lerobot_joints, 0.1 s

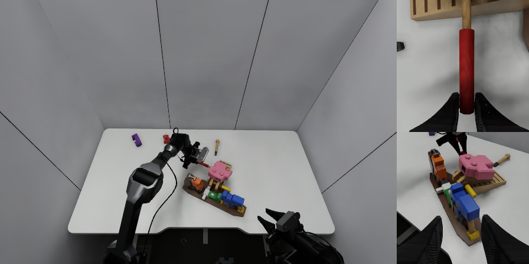R joints 33 13 -16 8 35 -10, 133 -199 217, 71 55 -45, 62 -79 0, 34. L joints -22 132 -109 -17 58 103, 451 48 63, 10 -33 -94, -87 44 -24, 12. Camera -101 59 970, 63 -2 -77, 0 -100 2
{"right_j1.pos": 33.0, "right_j2.pos": 13.3, "right_j3.pos": -16.2, "right_j4.pos": 8.4, "right_j5.pos": 35.4, "right_j6.pos": -10.4, "right_grip.pos": 34, "left_j1.pos": -21.7, "left_j2.pos": 132.1, "left_j3.pos": -109.2, "left_j4.pos": -16.7, "left_j5.pos": 58.3, "left_j6.pos": 102.9, "left_grip.pos": 12}

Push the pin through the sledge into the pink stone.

{"right_j1.pos": 33.0, "right_j2.pos": 13.3, "right_j3.pos": -16.2, "right_j4.pos": 8.4, "right_j5.pos": 35.4, "right_j6.pos": -10.4, "right_grip.pos": 35, "left_j1.pos": -22.7, "left_j2.pos": 131.7, "left_j3.pos": -108.4, "left_j4.pos": -16.4, "left_j5.pos": 57.6, "left_j6.pos": 101.6, "left_grip.pos": 0}
